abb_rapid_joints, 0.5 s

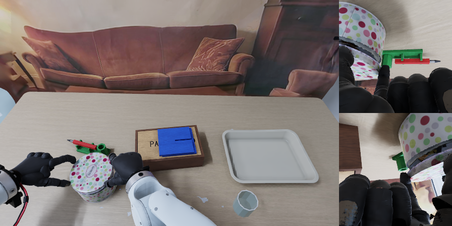R joints -82 -84 36 -90 -69 25 9, 390 165 84, 2 79 -61, -100 1 -1, 60, tips -10 -112 197, -6 -186 201, -6 -136 119, 4 -134 105, 26 -135 103. L joints 118 -25 -87 -99 33 -12 5, 391 325 86, 0 -68 -73, 100 1 0, 58, tips -1 118 198, 7 191 197, -1 143 106, 14 142 90, 39 133 86. Camera 89 -14 686, 69 0 -73, -1 -100 -1
T_ROB_R: MoveAbsJ [-81.7,-84.3,35.8,-90.0,-68.7,24.7,9.4], vmax, fine, tool0;
T_ROB_R: g_MoveTo 60.3;
T_ROB_R: Set_thumb [-10.5,-112.5,196.7];
T_ROB_R: Set_index [-5.7,-186.5,200.7];
T_ROB_R: Set_middle [-5.7,-135.8,118.8];
T_ROB_R: Set_ring [4.1,-134.5,105.0];
T_ROB_R: Set_little [25.6,-135.4,102.9];
T_ROB_L: MoveAbsJ [117.6,-24.8,-86.9,-99.2,33.4,-12.1,5.3], vmax, fine, tool0;
T_ROB_L: g_MoveTo 58.2;
T_ROB_L: Set_thumb [-1.4,118.1,198.0];
T_ROB_L: Set_index [7.3,190.9,197.2];
T_ROB_L: Set_middle [-1.5,142.7,106.0];
T_ROB_L: Set_ring [14.2,142.4,90.1];
T_ROB_L: Set_little [39.4,133.2,85.8];

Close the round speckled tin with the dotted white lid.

T_ROB_R: MoveAbsJ [-81.6,-84.8,35.6,-88.6,-67.8,23.8,9.6], vmax, fine, tool0;
T_ROB_R: g_MoveTo 59.3;
T_ROB_R: Set_thumb [-10.6,-112.1,196.8];
T_ROB_R: Set_index [-5.8,-186.7,200.8];
T_ROB_L: MoveAbsJ [115.6,-25.9,-85.0,-98.3,34.4,-12.8,5.3], vmax, fine, tool0;
T_ROB_L: g_MoveTo 59.9;
T_ROB_L: Set_index [7.4,190.8,197.1];
